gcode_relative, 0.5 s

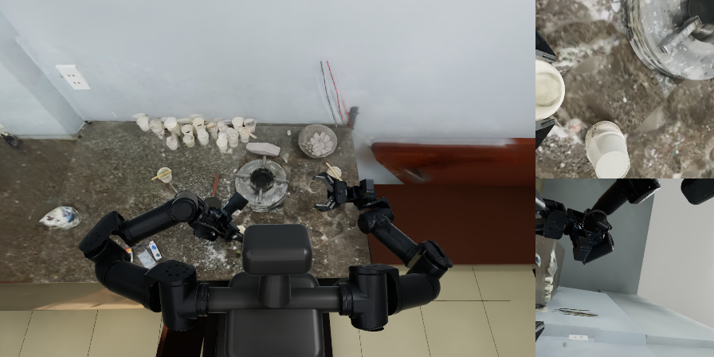R 371 -141 242, -6 94 33, 98 0 18, 94. L 266 117 108, 13 -39 -91, -72 -67 18, 55. Camera -96 18 1245, 46 0 -89, 0 -100 0

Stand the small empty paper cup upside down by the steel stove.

T1 G91 G1 X0.6 Y69.3 Z-19.9 A0.2 B-0.1 C-0.1 S63.9
T2 G91 G1 X43.1 Y-21.6 Z42.7 A-30.2 B13.8 C7.8 S52.1
